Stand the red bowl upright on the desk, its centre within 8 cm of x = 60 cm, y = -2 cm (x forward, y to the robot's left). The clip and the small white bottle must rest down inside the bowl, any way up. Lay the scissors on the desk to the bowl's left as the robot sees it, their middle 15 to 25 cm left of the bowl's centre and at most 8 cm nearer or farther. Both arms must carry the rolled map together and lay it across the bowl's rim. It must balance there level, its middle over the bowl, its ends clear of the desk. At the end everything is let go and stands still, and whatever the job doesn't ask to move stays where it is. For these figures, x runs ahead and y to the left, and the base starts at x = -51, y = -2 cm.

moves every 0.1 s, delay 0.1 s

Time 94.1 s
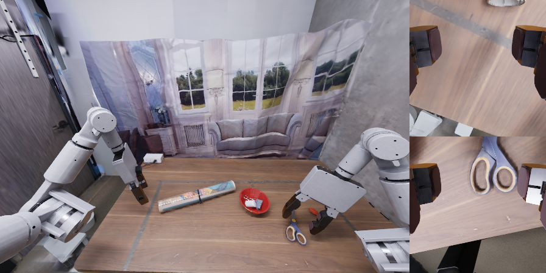C528 R606661350478597499585519451101e651615302 L420653382516599506535500406096e376600323 E500528

R496527485494498490500e512484500
R499528483493498491500e510485500
R501524483494499493500e508488500
R502515489496500495500e505493500
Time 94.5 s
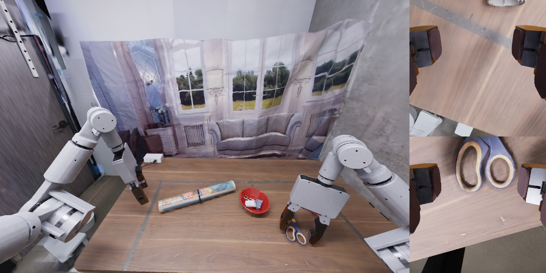C528 R605672344491599490588504452101e655609302 L420653382516599506535500406096e376600323 E500528

R502506495e502496501
hold
hold
hold
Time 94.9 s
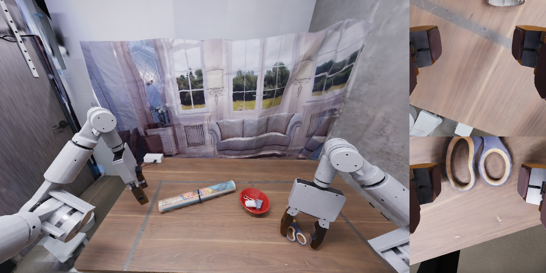C528 R605674342494599488588500452101e656608302 L420653382516599506535500406096e376600323 E500528

hold
R500501500
R500501500
R500502500
R500502500e492510500
R500502500e491512500
R497502499
R499502500
R500502500
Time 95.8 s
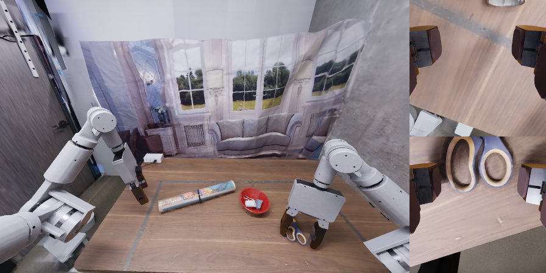C528 R605675342494599488588500452101e654611302 L420653382516599506535500406096e376600323 E500528

R500502500e494508499
R500502500e492510499
R497502500
R499502500
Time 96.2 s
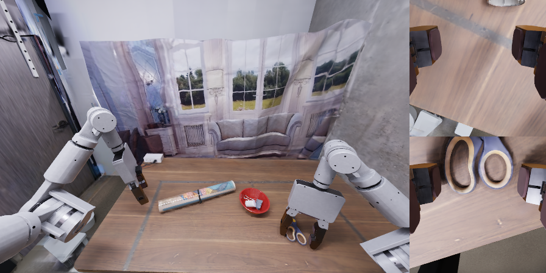C528 R605676342494599488588500452101e652613302 L420653382516599506535500406096e376600323 E500528

R500502500
R500502499
R500500500
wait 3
R500500500500500500461
R500499500500500500461
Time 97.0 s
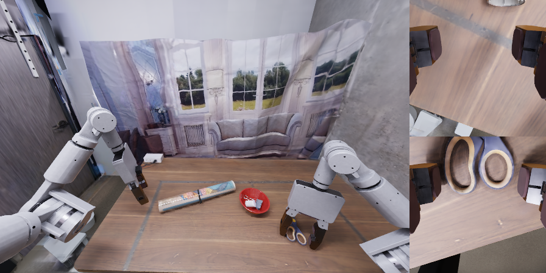C528 R605676342494599488588500452093e652613302 L420653382516599506535500406096e376600323 E500528

R500499500500500500486
hold
R500498500e493506501
R500498500e492507502
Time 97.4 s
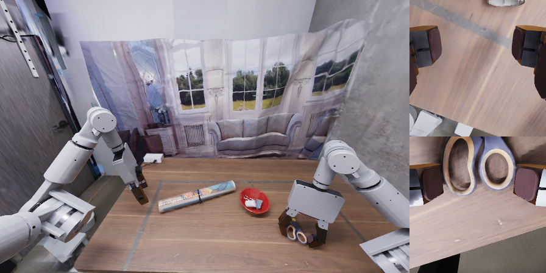C528 R605676342494599488588500452071e652613302 L420653382516599506535500406096e376600323 E500528

R497498500
R499497500
R500491500501499503500
R500485500501498507500
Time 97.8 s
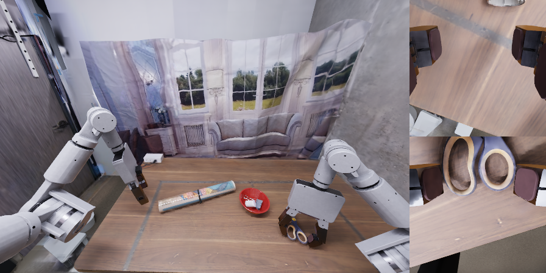C528 R605675342493599488588501452071e650615302 L420653382516599506535500406096e376600323 E500528

R501476500502497511500
R501470501503497514500e511498492
R499464502503497515500e509497495
R493460501503496516500
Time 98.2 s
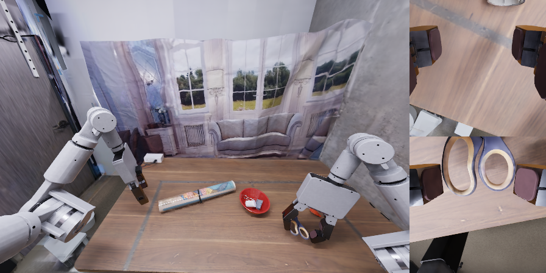C528 R604664341477597490589517457071e655613300 L420653382516599506535500406096e376600323 E500528

R485456503503496515500
R478454504502497513500
R485472503501498507500
R496491502
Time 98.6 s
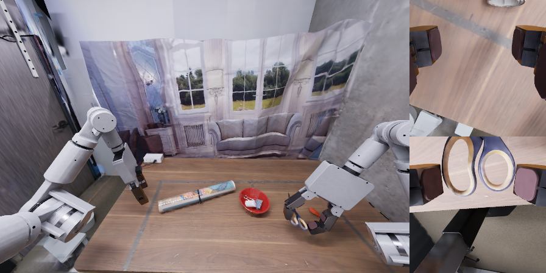C528 R598648342459591491586535463071e656610301 L420653382516599506535500406096e376600323 E500528

hold
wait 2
R495501502e496501503
R481506508499499499500e484503512
R462511514497497498500e466504525
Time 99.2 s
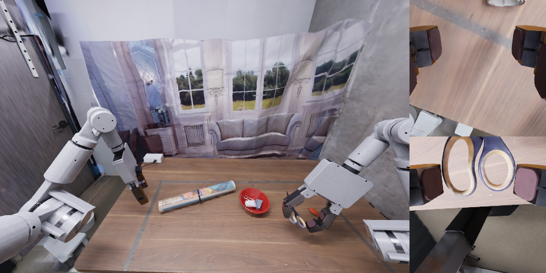C528 R596647343458590490586536463071e653609304 L420653382516599506535500406096e376600323 E500528

R444515516496495496500e449504534
R429516516497493495500e434502537
R418515514498492493500e423499535
R412513509500492491500e415494531
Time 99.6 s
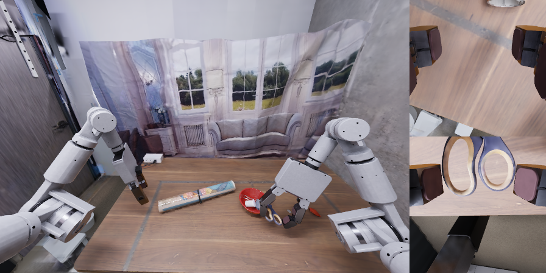C528 R572654349466593484590528467071e631610316 L420653382516599506535500406096e376600323 E500528

R413508504502491489500e411490523
R417504499504491489500e413487514
R424500496506492490500e420485506
R437497494507493492500e433486499
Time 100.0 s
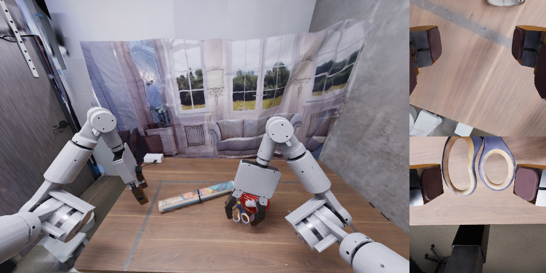C528 R538657351482597485597514478071e597607324 L420653382516599506535500406096e376600323 E500528

R452495493506494494500e449488496
R471496495504497496500e469491497
R489498498e488496499
R498499499
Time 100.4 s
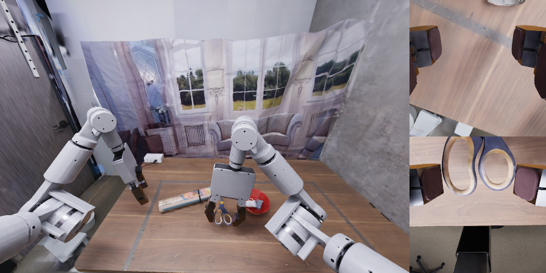C528 R520656349490599492599508485070e578603322 L420653382516599506535500406096e376600323 E500528

hold
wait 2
R500506501499500499500
R500512500498500498500
R500514500498500497500
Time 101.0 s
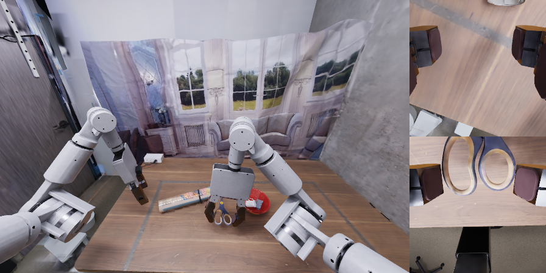C528 R521657349492599491599507485070e578602322 L420653382516599506535500406096e376600323 E500528

R500512500
R500512500499500498500e505496503
R500513500498500498500e506495504
R502514502498500497500
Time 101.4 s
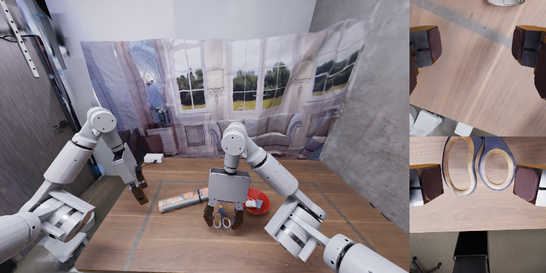C528 R520663349495599489599503485070e578603322 L420653382516599506535500406096e376600323 E500528

R500512501
R500512500
R500513500499500499500
R500514499
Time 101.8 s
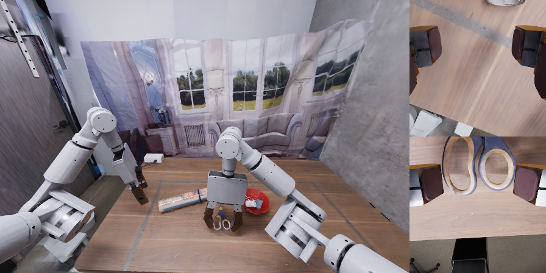C528 R520668349497599487599501485070e578603322 L420653382516599506535500406096e376600323 E500528

R501512500
R501509499e507500501
R500507500e507499502
R502506501
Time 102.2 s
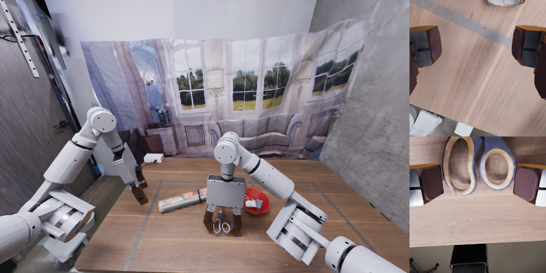C528 R520673349498599486599500485070e580604322 L420653382516599506535500406096e376600323 E500528

R501504500
R500502500500500499540
R500501500500500500540
R500500500500500500518
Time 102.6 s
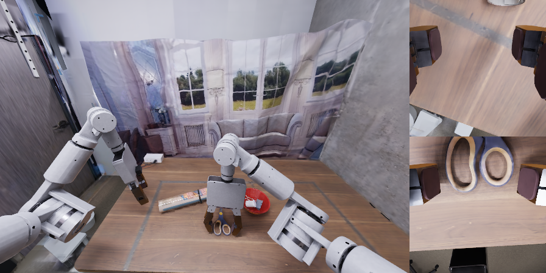C528 R521674349498599487599500485092e580604322 L420653382516599506535500406096e376600323 E500528

hold
hold
hold
R500493500501500502500
R500486500503500504500
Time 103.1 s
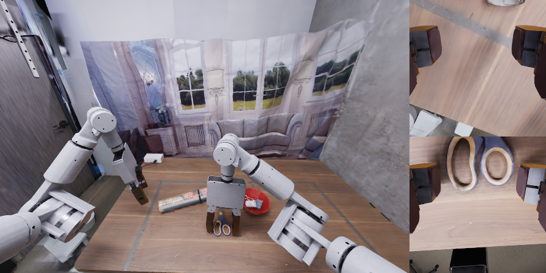C528 R520674349498599487599500485101e581605322 L420653382516599506535500406096e376600323 E500528

R501478500505500507500
R501472500506500508500
R501482501503500505500
R500495501
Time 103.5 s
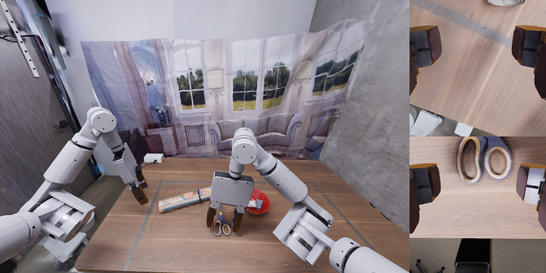C528 R520665349489599493598510485101e585607322 L420653382516599506535500406096e377600323 E500528

hold
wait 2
L527503500503502494500e513515495
L583505497508503482500e543547483
L615501490509501472500e567565468
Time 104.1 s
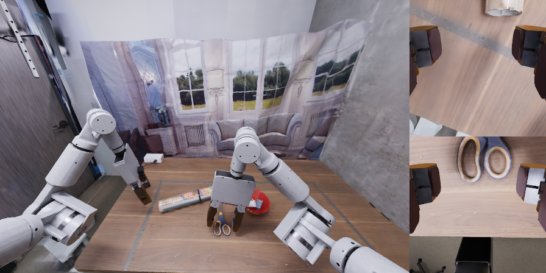C528 R520664349488599493598511485101e586607322 L429654383523597510534502406096e381605321 E500528

L589497487506499475500e558552467
L537498492502498488500e527523482
L507500498
hold
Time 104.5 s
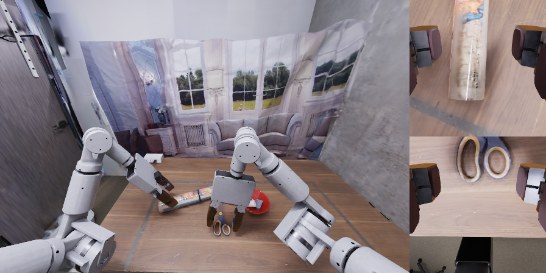C528 R520664349488599493598511485101e586607322 L458654380547587517535500406096e399622312 E500528

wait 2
R499499507501503500500e499500500
R497496525503513501500e498499500
R497493548506526503500e498499500
R500490566508535504500e497499500
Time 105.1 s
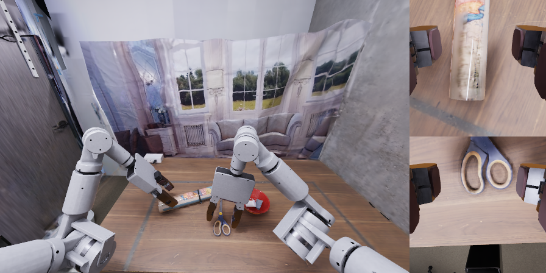C528 R520664357486599499595513472101e586607322 L458654380547587517535500406096e399622312 E500528

R507487576508539505500e495498501
R516485580509541506500e495498501
R523484576509540506500e496499500
R526485565508534506500e496498500
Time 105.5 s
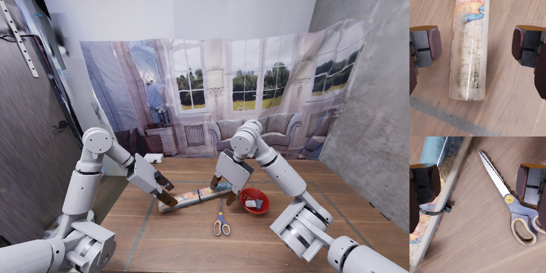C528 R524658390484596521562526426101e584606322 L458654380547587517535500406096e399622312 E500528

R523488549506526505500e496498500
R515493528503516503500e497498500
R506497510501506501500e499499500
hold
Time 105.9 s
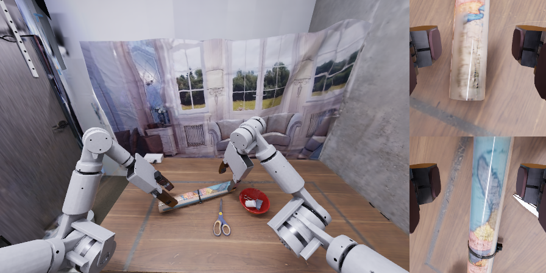C528 R532654407487594533533535413101e583606322 L458654380547587517535500406096e399622312 E500528

hold
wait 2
R498505498498500499494 L504504503
R496509495497501498494 L507507506500501500500
R495510495496501498506 L507509507
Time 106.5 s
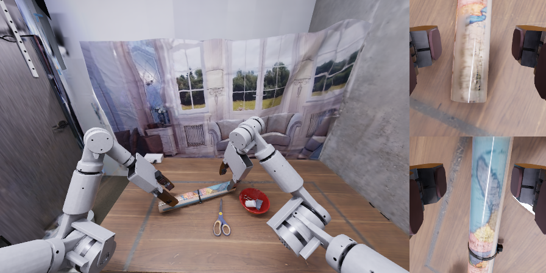C528 R532655407488594532533534412093e582605323 L458654381547586518535500406096e399622312 E500528

R496507496497500499500e504492504 L505507505
R498507498498500499500e507494504 L504508503500501501500e492499501
R500511500499501498506 L504511504e490500500
R498512500498501498500 L503513505
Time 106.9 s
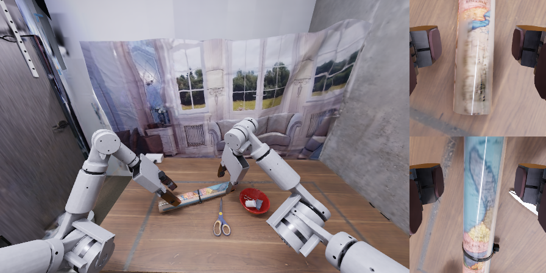C528 R530659406490595528533530410095e582603323 L461658384547587517534501406096e398623312 E500528

R497512500 L503513503
R498511502499500500506e507500501 L501514501
R499512503e509500502 L500515500
R503508503 L500510500
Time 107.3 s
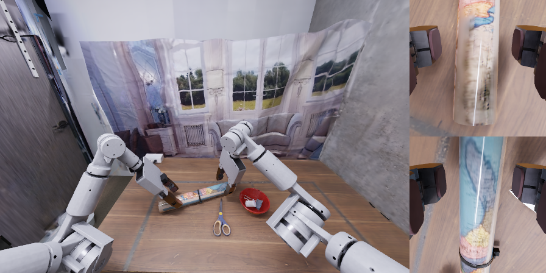C528 R528664406491596526533528410093e582602323 L462663385547587517533501406096e396625310 E500528

R500508502 L500510499e493502498
R499511503 L500512500e492504497
R499513503500500500506 L499515499
R499509502 L500511499
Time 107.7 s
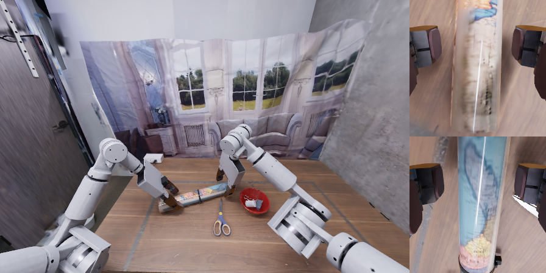C528 R528668407491596526532528410095e583603323 L462668385547587517534501406096e394627308 E500528

R500506501e507499502 L500508499
R500506501500500500506e508498502 L499506500
R502506502 L499506500
R500504501 L500504500
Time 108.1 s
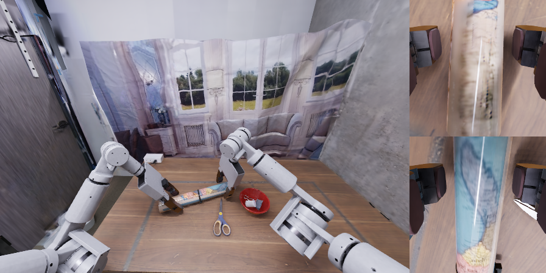C528 R528671408491596526533528410093e584604323 L462671385547587517533501406096e394628307 E500528

R500504501500500500470 L500502500499500500465
R500504501500500500466 L500501500499501500465
R500502500500499500494 L500500500500501500490
R500501500500500500490 L500500500500500500491
